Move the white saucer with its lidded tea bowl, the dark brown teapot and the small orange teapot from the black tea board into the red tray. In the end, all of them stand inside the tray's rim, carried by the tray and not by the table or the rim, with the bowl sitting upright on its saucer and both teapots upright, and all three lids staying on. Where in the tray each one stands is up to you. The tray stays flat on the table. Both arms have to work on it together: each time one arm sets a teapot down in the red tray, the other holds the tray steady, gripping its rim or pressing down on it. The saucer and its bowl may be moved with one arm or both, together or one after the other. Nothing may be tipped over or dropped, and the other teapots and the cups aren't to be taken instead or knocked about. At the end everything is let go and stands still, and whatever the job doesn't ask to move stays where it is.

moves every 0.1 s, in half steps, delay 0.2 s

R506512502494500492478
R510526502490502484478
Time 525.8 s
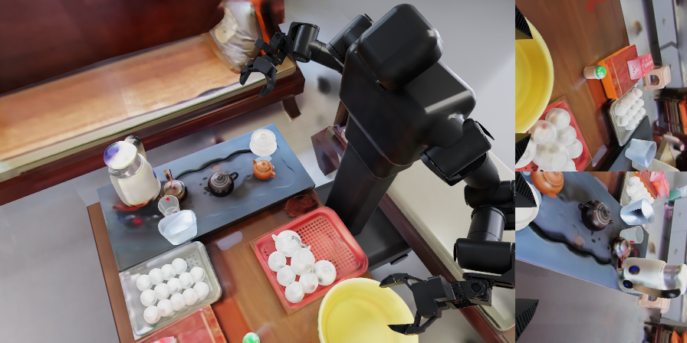C556 R491743502445558441428502569094e606722516 L579742302419559499499501600095e670721375

R518552506482504466460
R528570506475506454470e469482550
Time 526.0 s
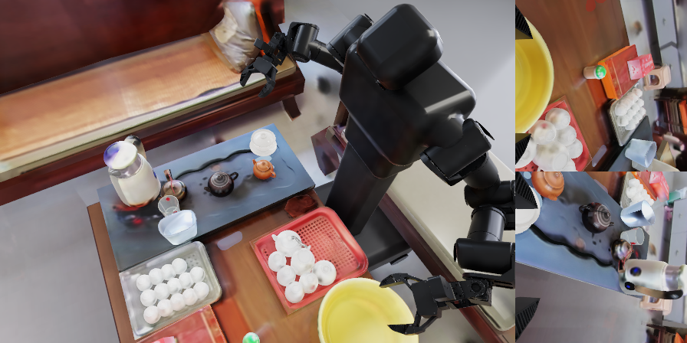C556 R492745502448559439429509570081e604721517 L579742302419559499499501600095e670721375

R536594510469508436460e451478559
R546616517467510422472
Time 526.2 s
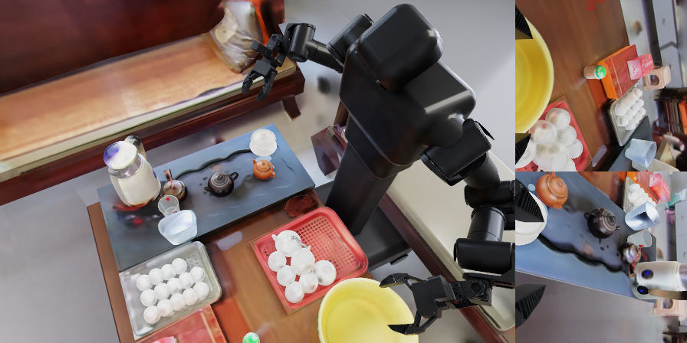C556 R495752502456561434433526569057e601720521 L579742302419559499499501600095e670721375

R538614507467510418466
R534608496469510418477
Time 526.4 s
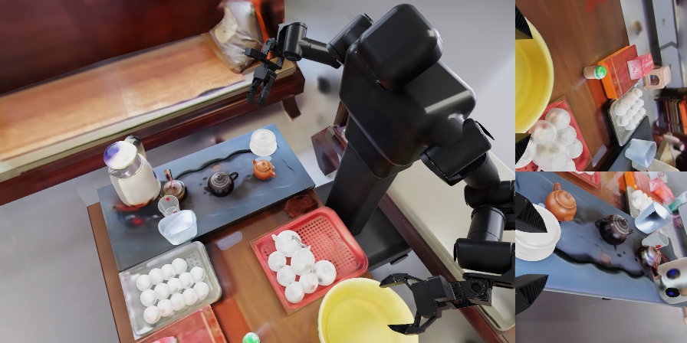C556 R500763504471563428446552566036e595718527 L579742302419559499499501600095e670721375

R524588488477508428486
R520572486483506438495
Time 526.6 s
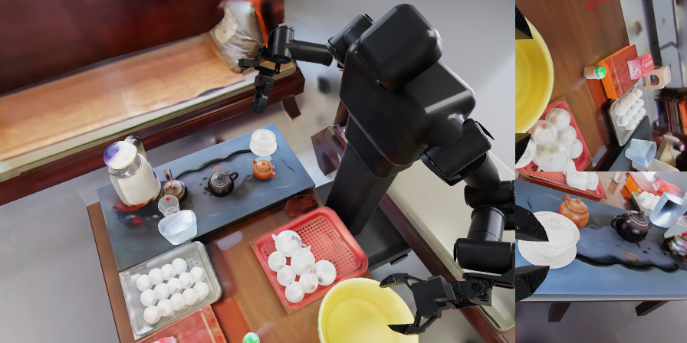C556 R504774503487560421466572561018e585717531 L579742302419559499499501600095e670721375

R510546484489504456500
R504530486494502470500
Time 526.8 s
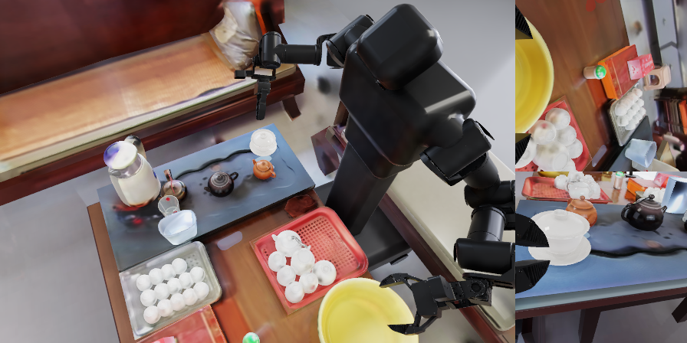C556 R506781502499557418485581556014e575716533 L579742302419559499499501600095e670721375

R500512492496500486500e470490508
R498504498e488490508
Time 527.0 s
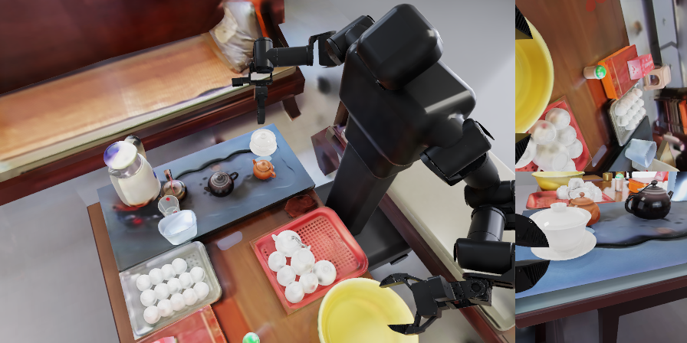C556 R507784500504555416495584554014e569716533 L579742302419559499499501600095e670721375

R500502504
hold
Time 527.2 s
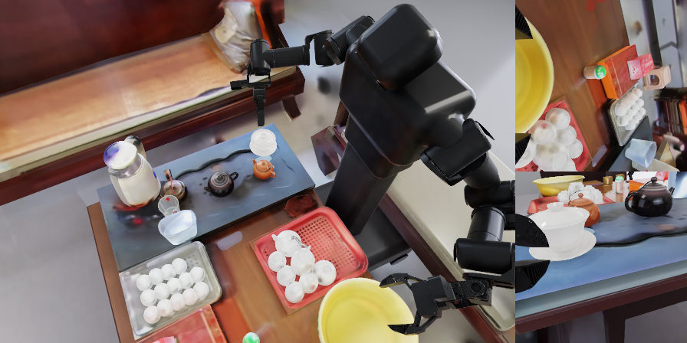C556 R506784500505554416496584554014e567715534 L579742302419559499499501600095e670721375

hold
hold
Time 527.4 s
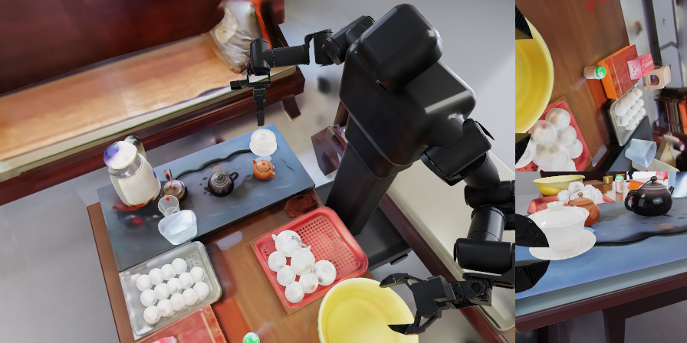C556 R506784500505554416496584554014e567715534 L579742302419559499499501600095e670721375

R502508496
R502514492
R504524482
R504534474
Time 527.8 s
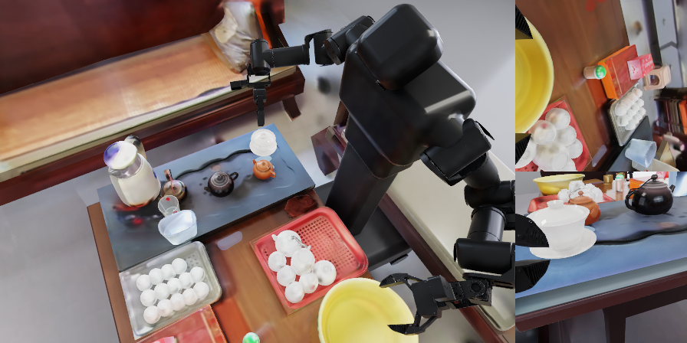C556 R507786499505554416496584554014e567716533 L579742302419559499499501600095e670721375

R504534470
R502528472
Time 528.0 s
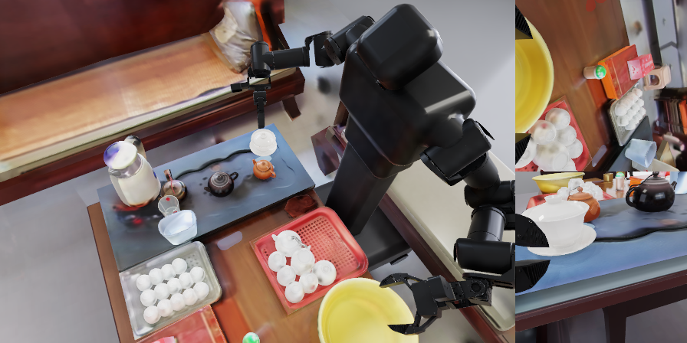C556 R507789497505554416496584554014e567717532 L579742302419559499499501600095e670721375

R500518476
R500512476
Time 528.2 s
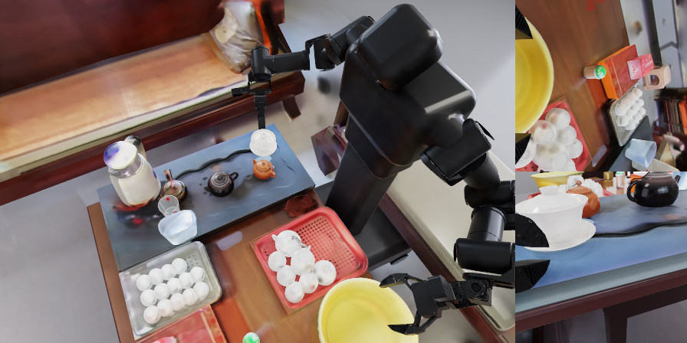C556 R508792495505554416496584554014e567719530 L579742302419559499499501600095e670721375

R504510478e502502498
R506510480e504500500
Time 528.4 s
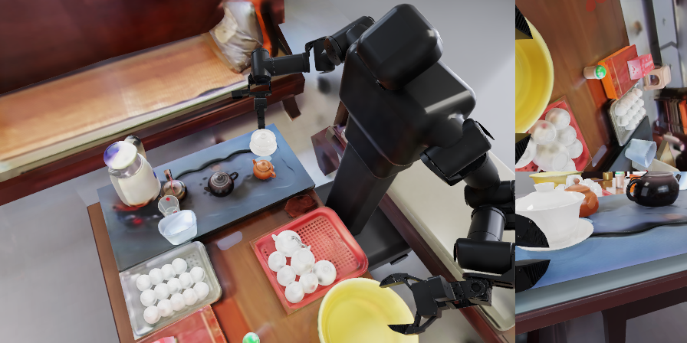C556 R507792492505553416496585553013e567720529 L579742302419559499499501600095e670721375

R500500500500500500500
R500500500
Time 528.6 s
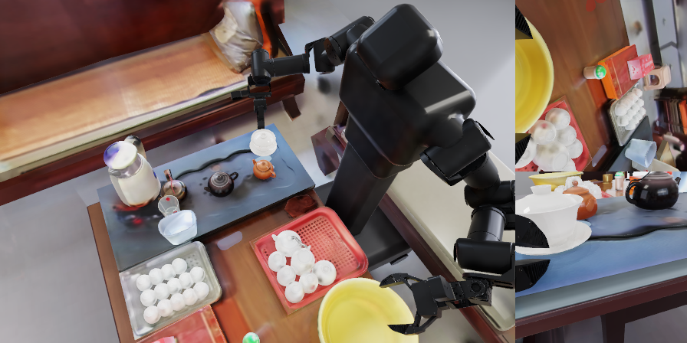C556 R506792491504553415496585553013e567720529 L579742302419559499499501600095e670721375

hold
R498502496
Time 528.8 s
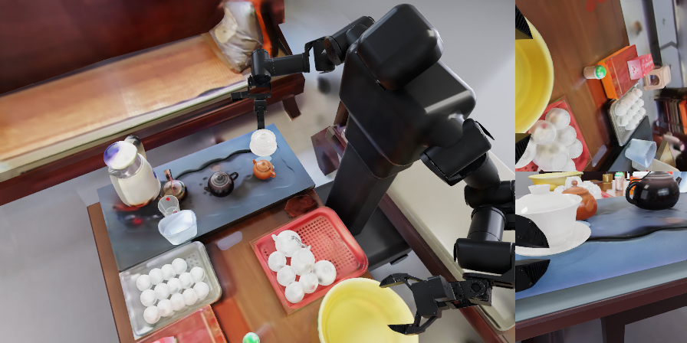C556 R507792491505553415496585553013e567719529 L579742302419559499499501600095e670721375

hold
hold
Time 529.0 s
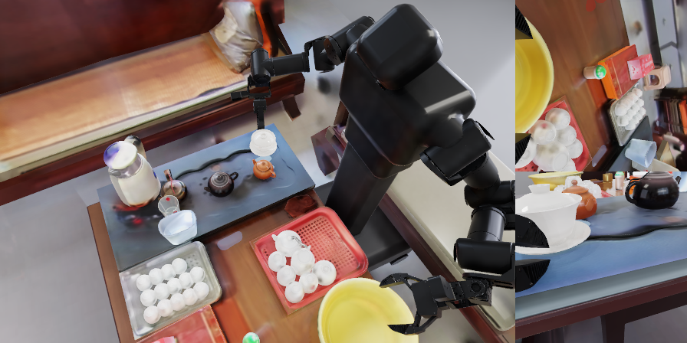C556 R507792491505553415496585553013e566719529 L579742302419559499499501600095e670721375

R502502496
R502502494502502500500
R506504490
R508504488
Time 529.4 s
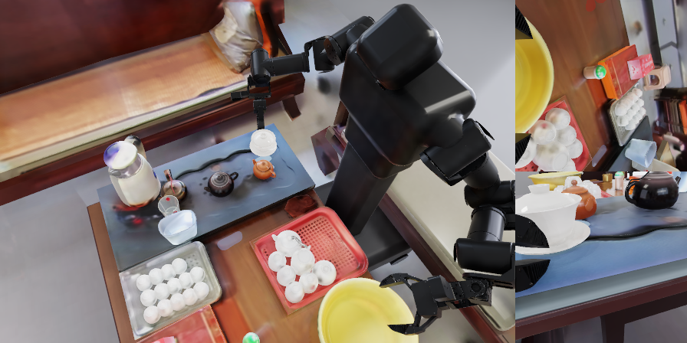C556 R506792491504553415496585553013e567720529 L579742302419559499499501600095e670721375

R508504490
R508506492502500498500
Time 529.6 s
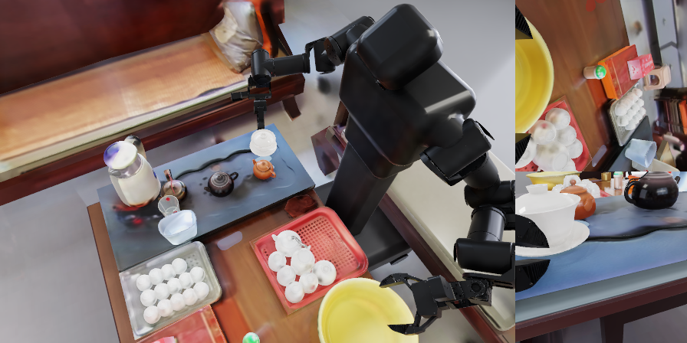C556 R507792490504554416495584553013e568720529 L579742302419559499499501600095e670721375

R508504496502500498487
R506504498502500498487e500492508
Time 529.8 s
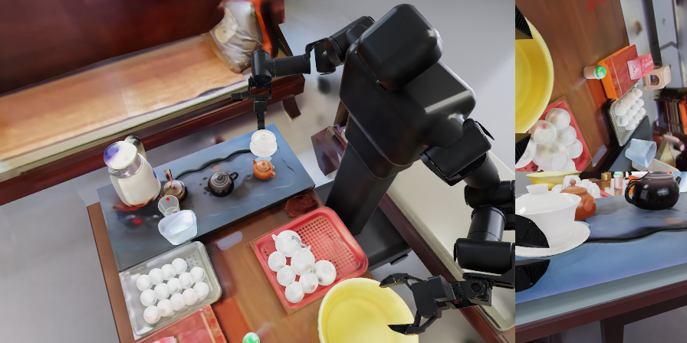C556 R507792489504554416495584554013e568720528 L579742302419559499499501600095e670721375

R504502498500500498492e498492510
R504504504502500498495
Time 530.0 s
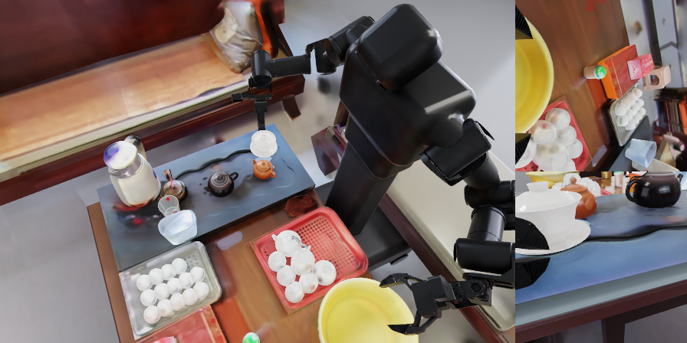C556 R508792488504554416496584554006e568720529 L579742302419559499499501600095e670721375

R504504504502500498495
R502504502502500500495
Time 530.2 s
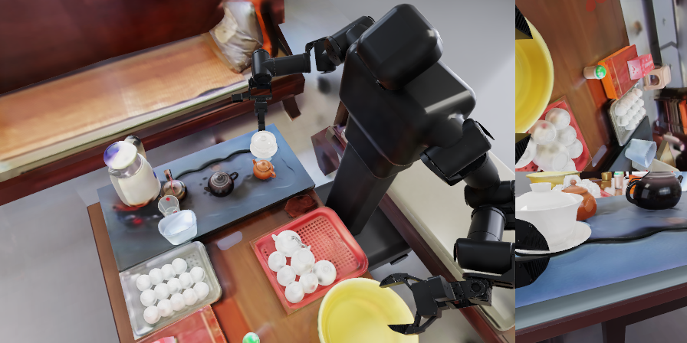C556 R508792488504554416496584553006e568720529 L579742302419559499499501600095e670721375

R502504502
R502504502
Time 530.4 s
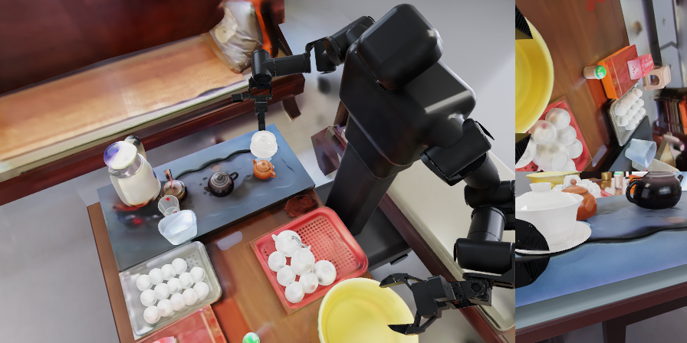C556 R508792488504554416496584554006e568720529 L579742302419559499499501600095e670721375

R502504502
R502504502
R502502502496500498495
R502502502492500498495
R502498502482500498495
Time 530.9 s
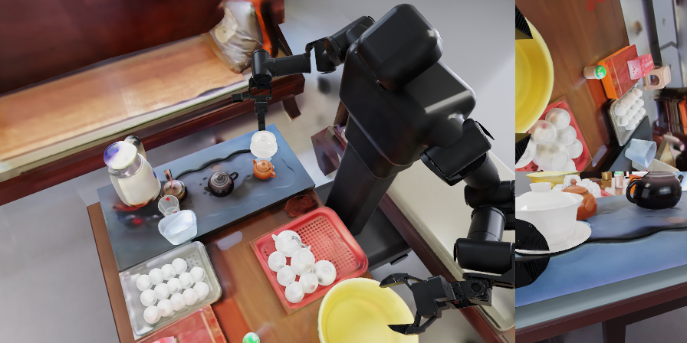C556 R508792488505553415496585553006e568720529 L579742302419559499499501600095e670721375

R500492500474500498495
R500490502474500498496
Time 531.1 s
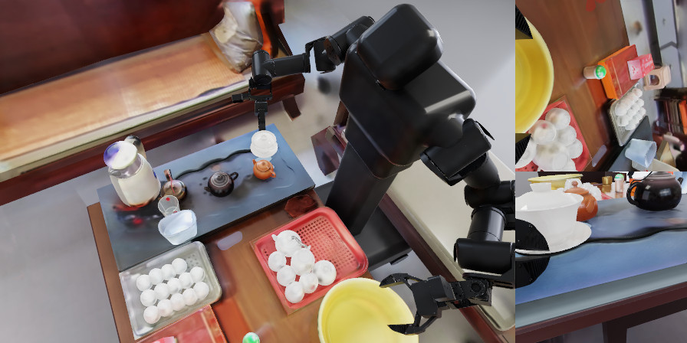C556 R508792488505548412496588548005e566719530 L579742302419559499499501600095e670721375

R498490502474502498496
R496488502480502500497
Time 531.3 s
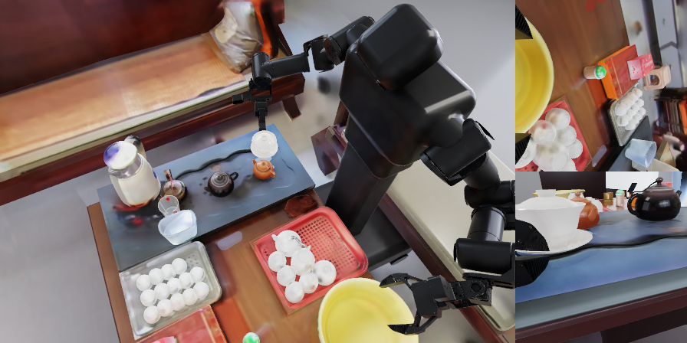C556 R509792488506539408497592539004e564718530 L579742302419559499499501600095e670721375

R494488502488502500497
R490488500494500500497e486486512
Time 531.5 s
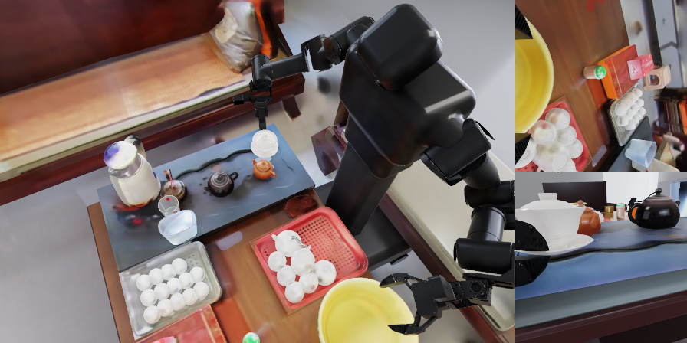C556 R509791489506533406498595533004e563718530 L579742302419559499499501600095e670721375

R492492498e490488510
R494494500
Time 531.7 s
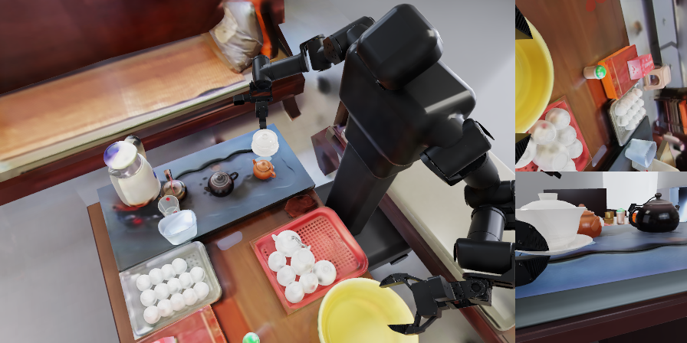C556 R509791489506530405499595530004e561718530 L579742302419559499499501600095e670721375

R494494498
R494494498
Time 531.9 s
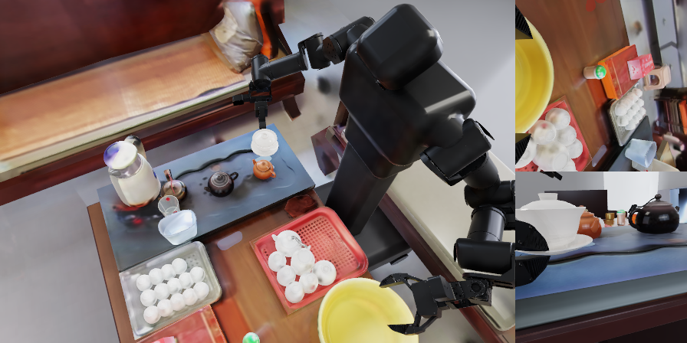C556 R509791489507531405498595531004e561717531 L579742302419559499499501600095e670721375

R494494498
R496498500
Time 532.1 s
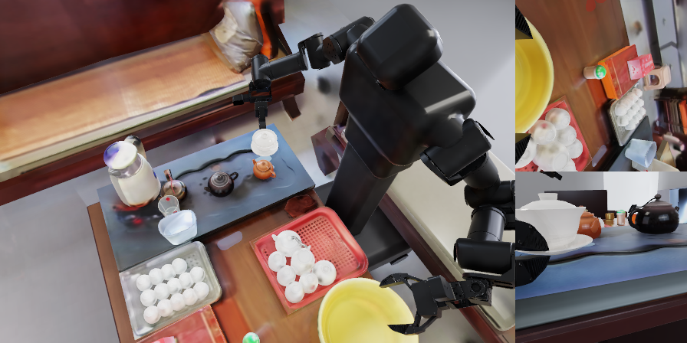C556 R509790489506530405499595530004e561717531 L579742302419559499499501600095e670721375

R498498500
hold
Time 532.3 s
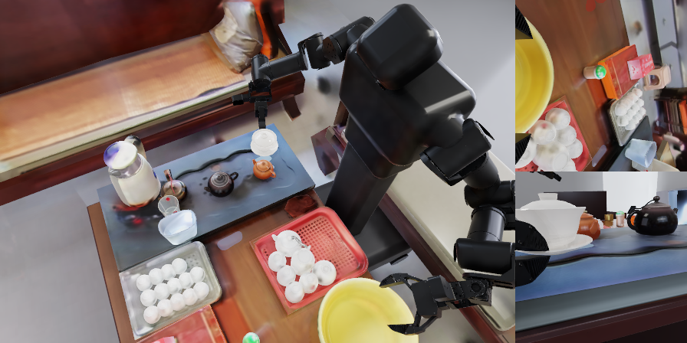C556 R508790489506530405498595530004e561717531 L579742302419559499499501600095e670721375

hold
R500492502
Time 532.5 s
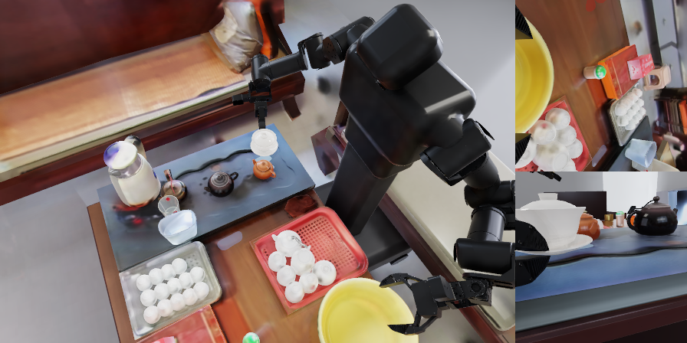C556 R508790489506530405498595530004e560717531 L579742302419559499499501600095e670721375

R498484502
R498468504500498500497
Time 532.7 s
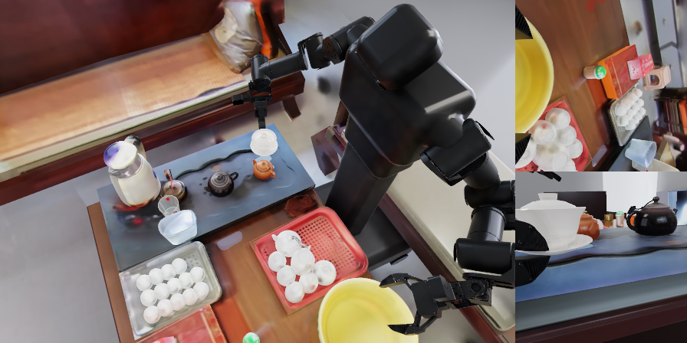C556 R508789489506530405498595530004e561716531 L579742302419559499499501600095e670721375

R498454504500496500497
R502444496500494502497
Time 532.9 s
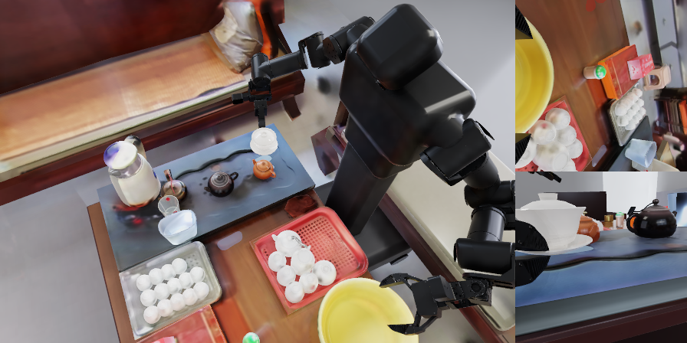C556 R508787489506530405498595530004e561715532 L579742302419559499499501600095e670721375

R508440488500492502497
R520448468500490500497e516478522
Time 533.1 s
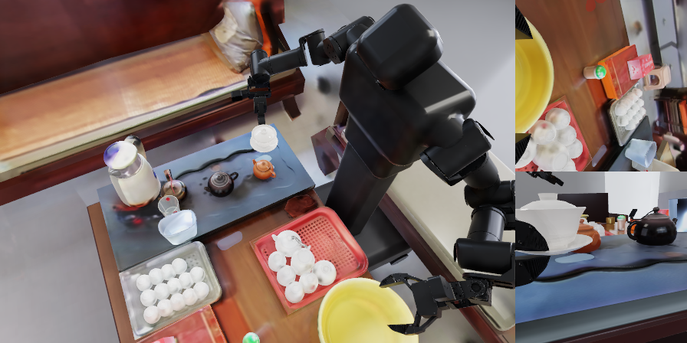C556 R508781489508530405497595530004e563714534 L579742302419559499499501600095e670721375

R527458452500490500497e520486516
R543474429500490500497
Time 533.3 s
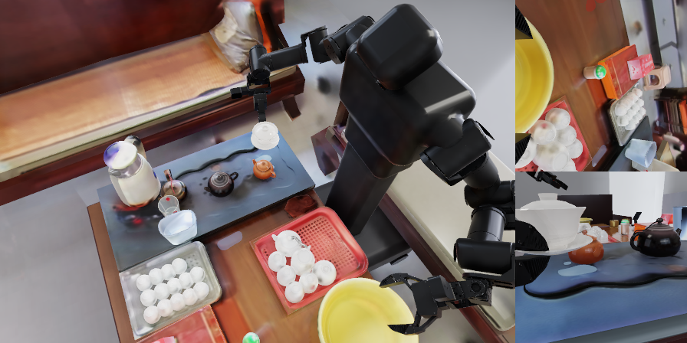C556 R509776486511530405496595530004e564712536 L579742302419559499499501600095e670721375

R551486411500492500497
R557492397496492500497
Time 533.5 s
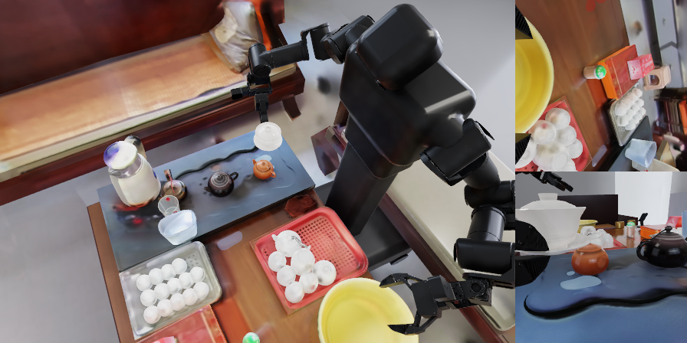C556 R513773480514531406495595531004e567712536 L579742302419559499499501600095e670721375

R557492393496492500497
R560494391498492500497e535538458
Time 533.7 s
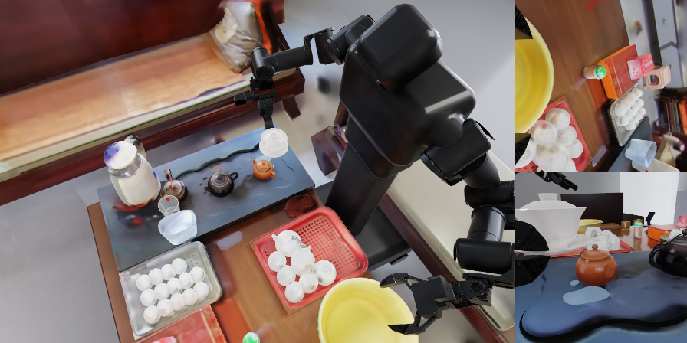C556 R519773470517531406494595530004e571717533 L579742302419559499499501600095e670721375

R558492389498492502497e529532460
R559496393498490500497
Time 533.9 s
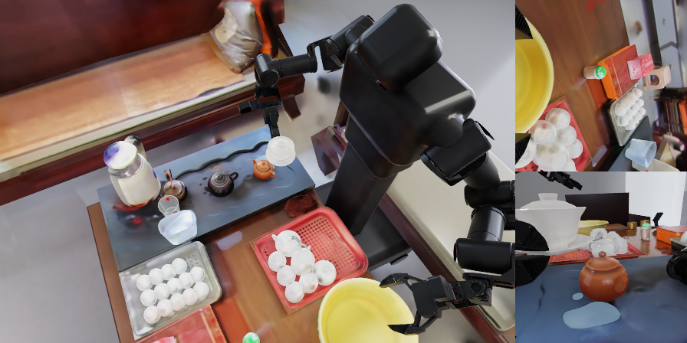C556 R525773459519531407494595530004e575720529 L579742302419559499499501600095e670721375

R562496391496490498497
R560494389498490500497
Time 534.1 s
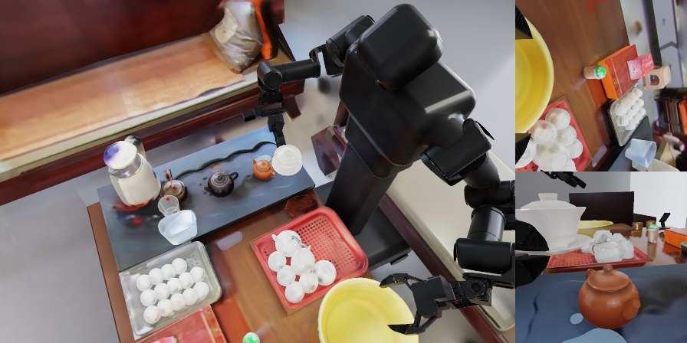C556 R531773448522531408493595530004e578724524 L579742302419559499499501600095e670721375

R562496391498492500497
R559502393496492500497
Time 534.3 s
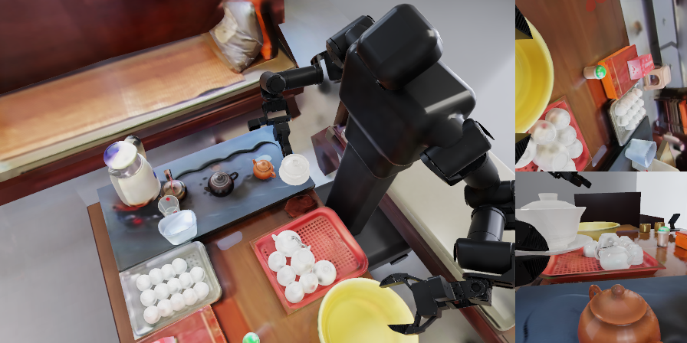C556 R536773437525531408491595530004e580727520 L579742302419559499499501600095e670721375

R557508393496490498497e511524452
R551516397498490500497e496518464
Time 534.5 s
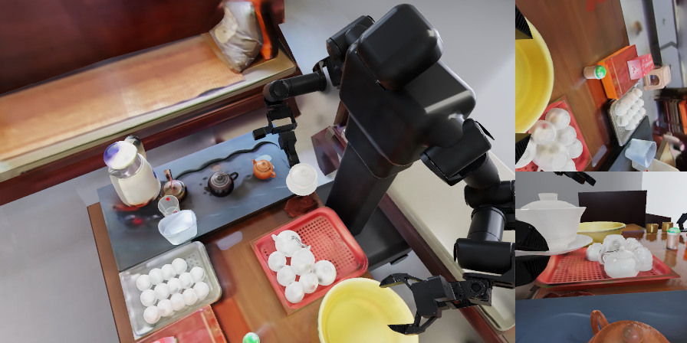C556 R542774427527531409491595530004e582729515 L579742302419559499499501600095e670721375

R549526403498490498497
R549540407498490498497
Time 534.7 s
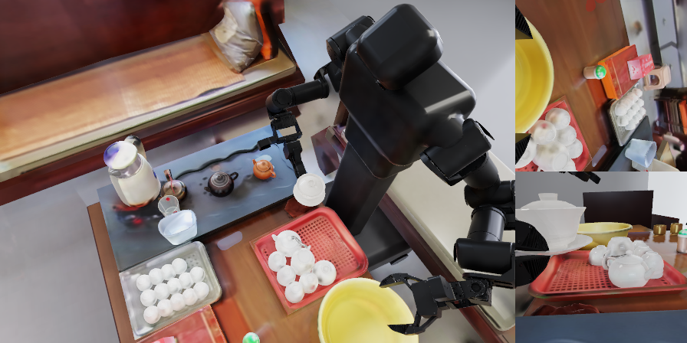C556 R547775417530531410489595529004e583731510 L579742302419559499499501600095e670721375

R543546409498492498497
R541546413498492498497e468512472
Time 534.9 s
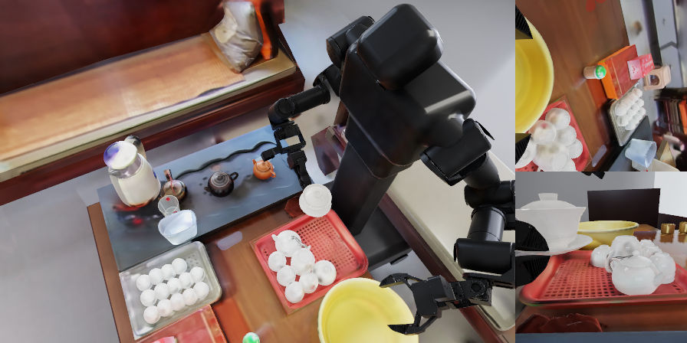C556 R551780408533531411489595529004e582733506 L579742302419559499499501600095e670721375

R541544417498490498497e460510471
R539544429500488500497
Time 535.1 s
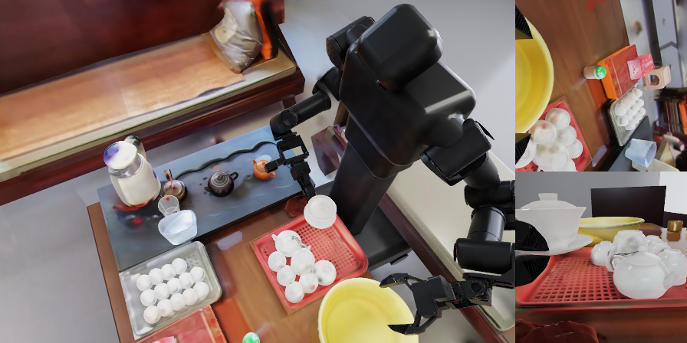C556 R555784399535530411489595528004e579735503 L579742302419559499499501600095e670721375

R535536430500490500497
R527522438498494498497
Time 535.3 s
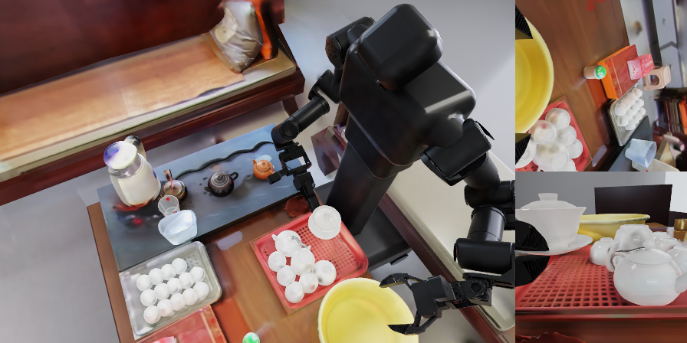C556 R559790392538531413487595528004e576736499 L579742302419559499499501600095e670721375

R523516450498494498497e470504476
R514510468e470500492
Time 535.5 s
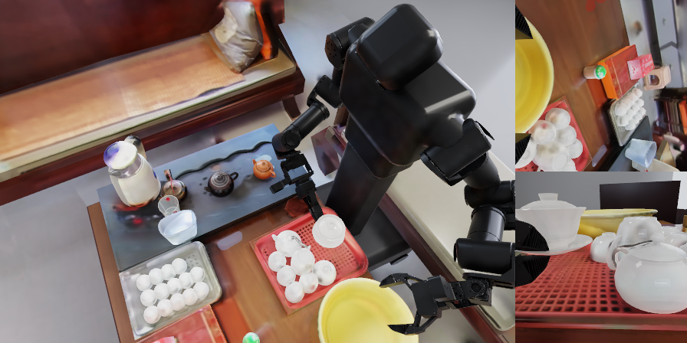C556 R561793386541531414487595528004e574737495 L579742302419559499499501600095e670721375

R510508480
R508504490
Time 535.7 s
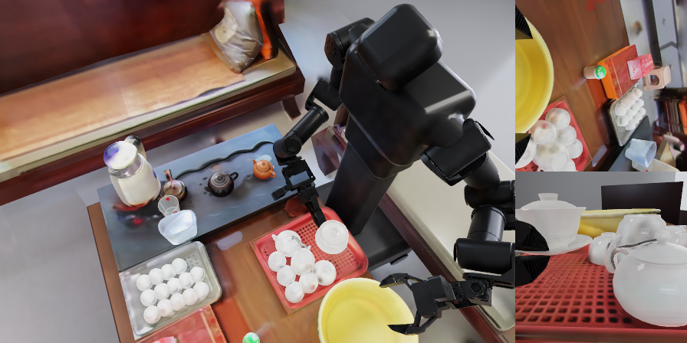C556 R562793382542530414487595527004e572737493 L579742302419559499499501600095e670721375

R504500494
R500498496
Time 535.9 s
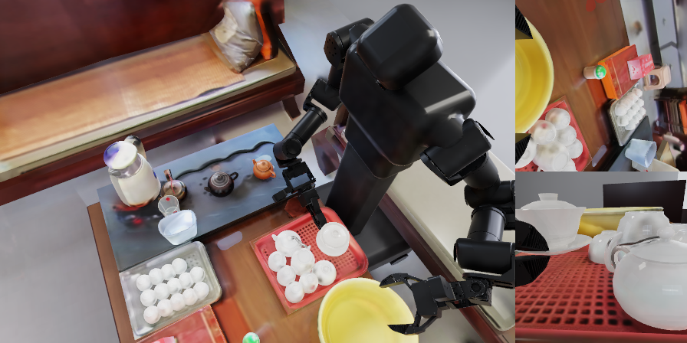C556 R563794382542530415486595527004e571737493 L579742302419559499499501600095e670721375

R502498496
R502496496
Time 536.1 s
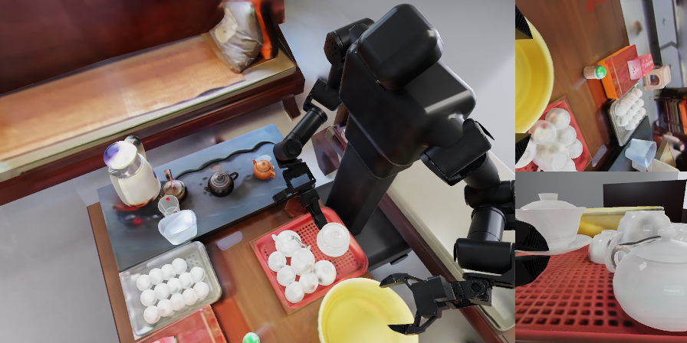C556 R563794381542530414486595527004e571737493 L579742302419559499499501600095e670721375

R502496496
R502498496
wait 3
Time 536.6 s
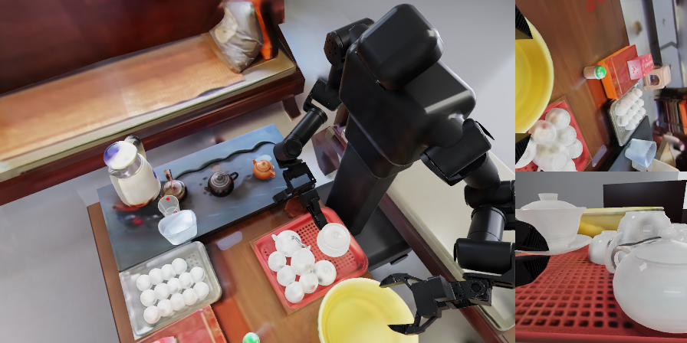C556 R564794381542530414487595527004e571737493 L579742302419559499499501600095e670721375

hold
R502504498504500502497
R504508496506498504497
R512512490512498506497
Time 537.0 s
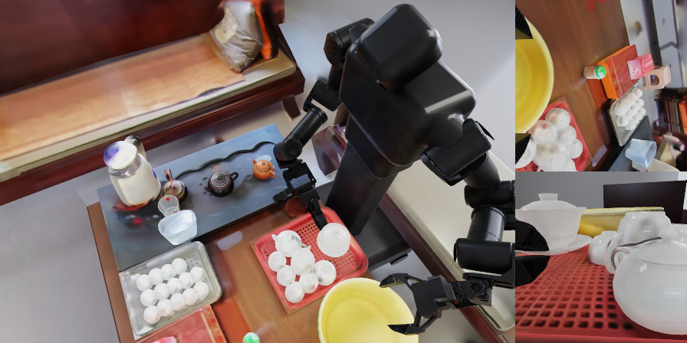C556 R563795381542532415486595528004e571737492 L579742302419559499499501600095e670721375

R516520488518500508497
R520516484514500506497e500500498
